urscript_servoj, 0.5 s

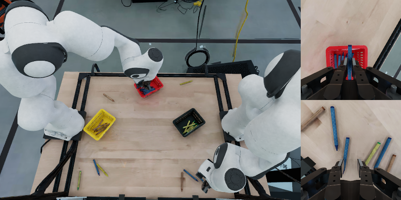R joints 42 12 8 -163 -18 174 67, -288 -276 39, 1 0 -100, 74 -68 1, 28. L joints 6 13 21 -137 12 140 119, 225 59 116, 13 21 -97, 85 48 22, 8. Camera -312 4 1016, 44 1 -90, 1 -100 -1
servoj([0.7285, 0.2133, 0.1416, -2.8421, -0.3061, 3.0345, 1.1711]) # right
rq_move(172) # right
servoj([0.1065, 0.2275, 0.3644, -2.3945, 0.2025, 2.4501, 2.0808]) # left
rq_move(232) # left

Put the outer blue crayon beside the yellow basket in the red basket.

servoj([0.7937, 0.3030, 0.0675, -2.7885, -0.3415, 3.0836, 1.2037]) # right
servoj([0.1524, 0.4671, 0.3478, -2.2426, 0.1304, 2.5188, 2.0864]) # left
rq_move(255) # left
